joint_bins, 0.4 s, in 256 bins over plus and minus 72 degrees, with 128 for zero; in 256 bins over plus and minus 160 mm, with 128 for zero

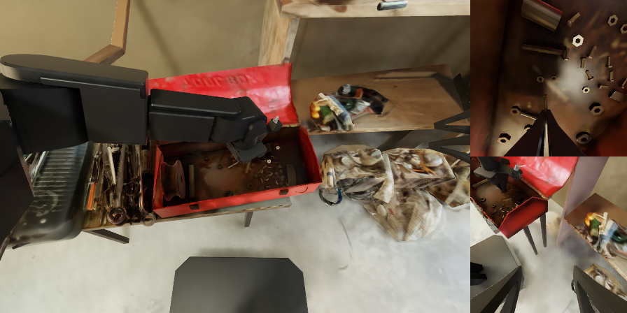R joints 6 61 -11 -94 -69 57 50, 459 -369 1041, 44 63 -64, 83 -56 0, 56. L joints 64 -14 -102 88 71 21 -73, 496 7 872, -1 3 -100, -85 -53 -1, 3. Torso joints 20. Base. Camera 217 24 1367, 50 0 -87, 1 -100 0

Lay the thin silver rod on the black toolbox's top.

128 128 128 128 128 128 128 142 134 126 130 135 133 130 125 0 128 128 128 128
